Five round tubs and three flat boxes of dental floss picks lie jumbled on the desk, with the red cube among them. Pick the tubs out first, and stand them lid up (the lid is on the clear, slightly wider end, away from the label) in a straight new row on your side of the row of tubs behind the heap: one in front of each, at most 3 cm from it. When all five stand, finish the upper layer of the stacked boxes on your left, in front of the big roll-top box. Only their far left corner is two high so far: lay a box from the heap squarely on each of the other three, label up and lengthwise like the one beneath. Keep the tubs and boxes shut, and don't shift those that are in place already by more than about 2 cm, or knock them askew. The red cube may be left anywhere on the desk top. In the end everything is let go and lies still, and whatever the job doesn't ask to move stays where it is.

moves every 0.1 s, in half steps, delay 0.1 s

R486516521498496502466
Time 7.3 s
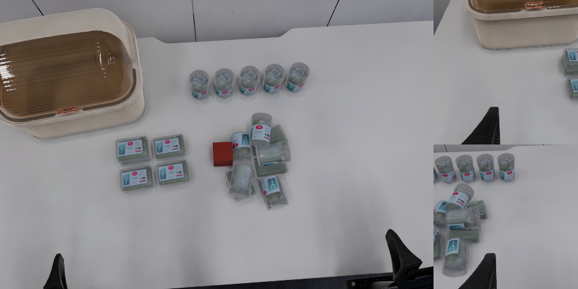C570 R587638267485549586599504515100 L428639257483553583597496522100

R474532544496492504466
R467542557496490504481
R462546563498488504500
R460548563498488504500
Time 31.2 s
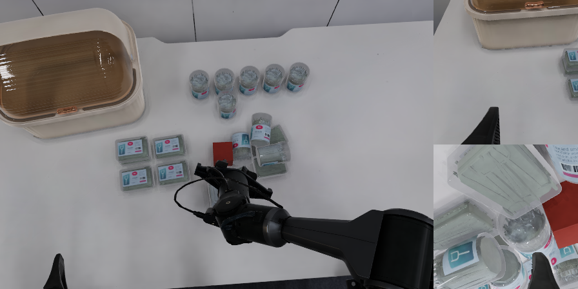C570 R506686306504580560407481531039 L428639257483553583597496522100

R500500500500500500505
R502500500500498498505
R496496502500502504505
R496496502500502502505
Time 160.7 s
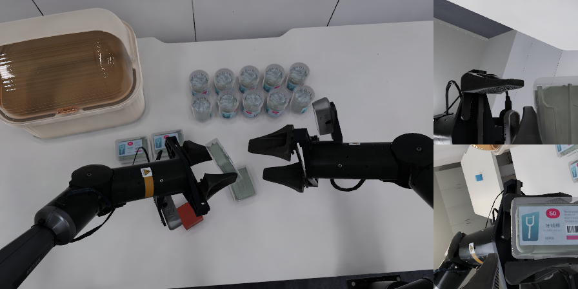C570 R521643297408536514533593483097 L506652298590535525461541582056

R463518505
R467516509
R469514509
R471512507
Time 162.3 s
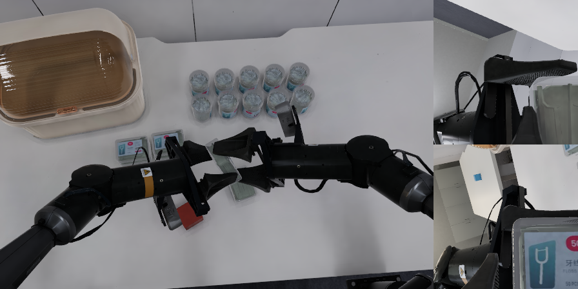C570 R508648298408536514533593482097 L506652298590535525461542582056

R502500500500502500495
R502500500500500500495
R500500500500500500490
R500500498500500500490
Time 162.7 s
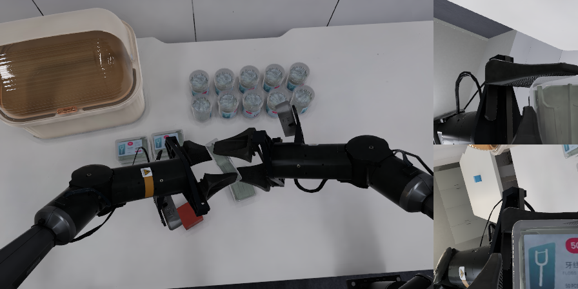C570 R508648299408536515533593482089 L506652298590535525461542582056

R500500498500500500490
R500500498500500500490
R500500500500500500490
R500500498500500500490
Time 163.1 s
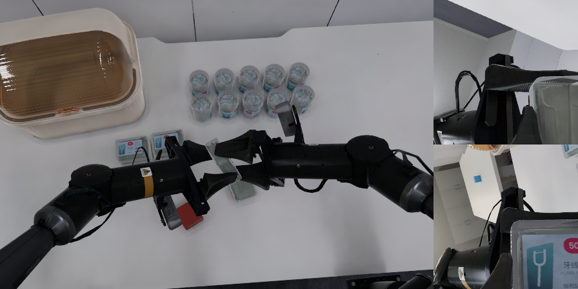C570 R508649299408536515533593482080 L506652298590535525461542582056

R500500498500500500495
R500500498500500500495
R500500500500500500495
R500500500500500500505
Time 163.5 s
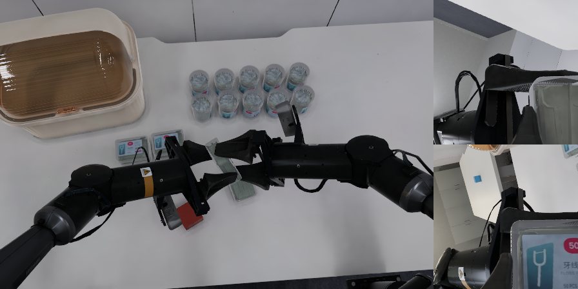C570 R508649299408536515533593482080 L506652298590535525461542582056

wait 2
L500502500500500500517
L500502500500500500517
L500502500500500500510
hold
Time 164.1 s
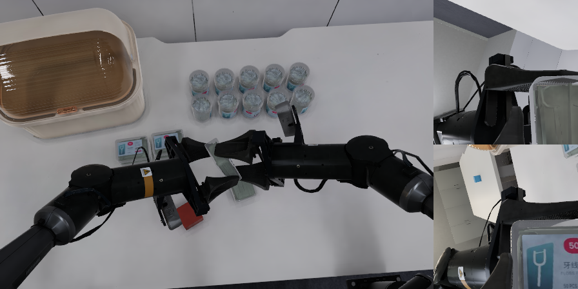C570 R508649299408536515534593482080 L506652298590535525461542582071

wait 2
L476492494
L455484488
L433478480494488497500
L424480473488478495500
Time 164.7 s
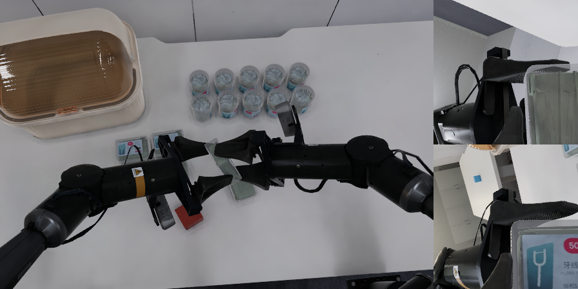C570 R508649299408536515534593482080 L502649298590534527460541582072

L446488479488482495500
L461498487487476493500
L466504493483470490500
L462510501479460488500
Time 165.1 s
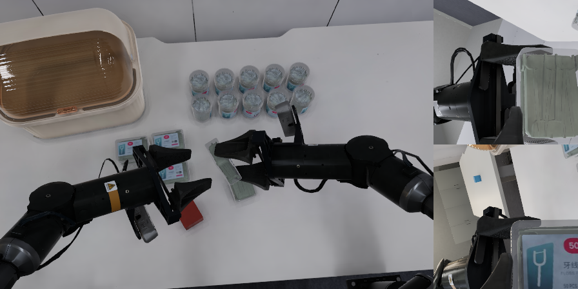C570 R508649299408536515534593482080 L493647295588532535453547575072

L459510508477456486500
L456512516477454486500
L454512518479452486500
R504506500501498490500 L452512520479454486500
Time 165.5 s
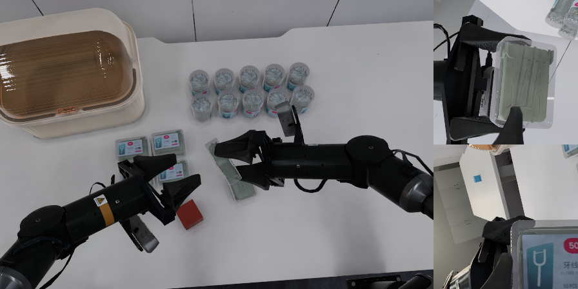C570 R508649299408536515534593482080 L486648295579530553440559554072

R508512503504494478500 L452512522479454486500
R495522514509494467500 L450510522477454486500
R480528520514492459500 L448510519477454486500
R465536527518494455500 L446512517477456486500
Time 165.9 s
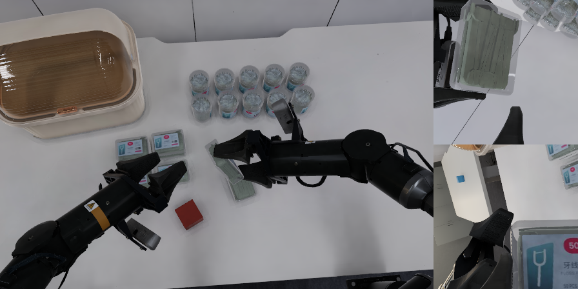C570 R508650300413548513547587487080 L478648299566531569434568532072

R461542533520496454500 L444514515477456484500
R459546533522498454500 L445514513475456484500
R459546533522498456500 L443516511475456484500
R459548533524498456500 L441514509475456484500
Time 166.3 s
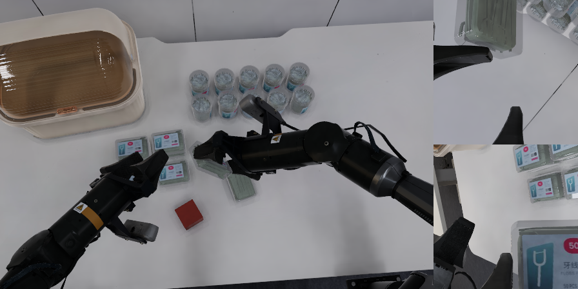C570 R501657303428568514568573498080 L470649301551534579435576508072

R457550532524498458500 L439514509475458484500
R455552532528500458500 L439512507475458484500
R455552532530500458500 L439508507477458484500
R453550530532500461500 L435502508478456482500
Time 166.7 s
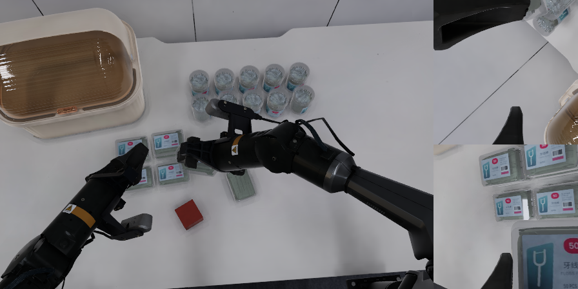C570 R495664306444580520583556506080 L462651302537540584441580488072

R453550528531500463500 L433500508478456482500
R456552522531502463500 L433498504478456482500
R458554518533502463500 L432498502478456480500
R461552515533504463500 L432498500476458480500
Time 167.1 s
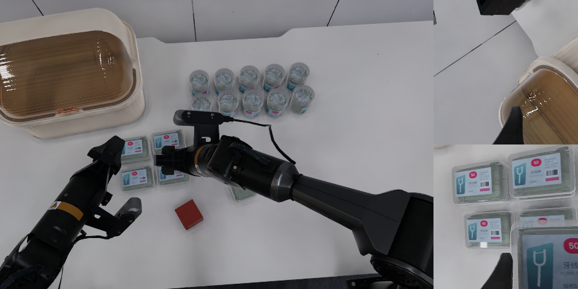C570 R486674309465587535594531515080 L451651303519549585456582463072

R463550513535504463500 L432498498476460480500
R465556511537504465500 L434498494476462482500
R469558511537504469500 L438498493478464482500
R479542510528502478500 L457500492483474486500
